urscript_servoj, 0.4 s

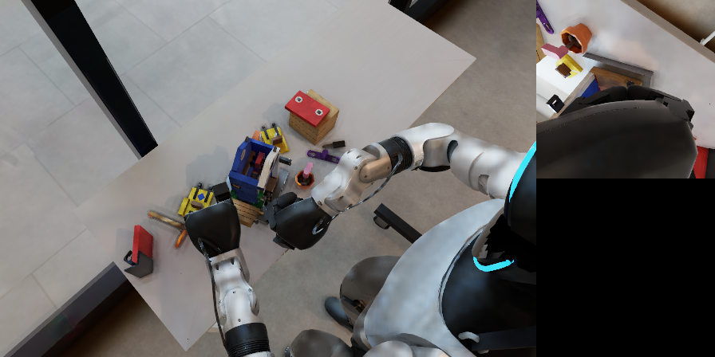R joints -45 -32 58 -13 -91 -35 17, 259 13 75, 60 -19 -78, -28 86 -43, 0, tips -18 88 123, -17 91 119, -51 43 53. L joints -25 41 -42 6 39 5 26, 340 89 98, 38 -43 -82, 61 -55 57, 25, tips 20 64 126, 15 90 124, 47 33 51. Camera 134 191 719, 28 -30 -91, -73 -68 0
servoj([-0.7790, -0.5559, 1.0176, -0.2190, -1.5810, -0.6081, 0.2918]) # right
rq_move(255) # right
set_thumb([-0.018, 0.088, 0.123]) # right
set_index([-0.017, 0.091, 0.119]) # right
set_middle([-0.051, 0.043, 0.053]) # right
servoj([-0.4341, 0.7139, -0.7303, 0.1027, 0.6825, 0.0910, 0.4554]) # left
rq_move(190) # left
set_thumb([0.020, 0.064, 0.126]) # left
set_index([0.015, 0.090, 0.124]) # left
set_middle([0.047, 0.033, 0.051]) # left

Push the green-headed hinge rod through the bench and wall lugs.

servoj([-0.8124, -0.5391, 1.0209, -0.1609, -1.5854, -0.6158, 0.2508]) # right
rq_move(174) # left
set_thumb([0.020, 0.065, 0.126]) # left
set_index([0.015, 0.090, 0.123]) # left
